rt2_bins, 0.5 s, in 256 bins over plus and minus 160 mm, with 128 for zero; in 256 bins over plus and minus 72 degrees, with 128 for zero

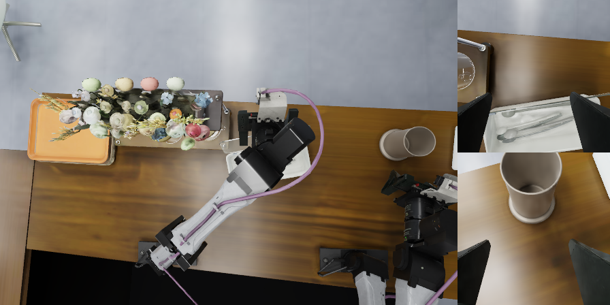R 271 -412 161, 81 -32 -50, -36 -93 0, 87. L 414 -20 217, 70 5 -71, 2 -100 -5, 87. Camera 307 -1 925, 5 11 -99, 0 -99 -11

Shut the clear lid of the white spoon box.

0 128 128 128 128 128 127 0 137 128 99 128 128 127 0
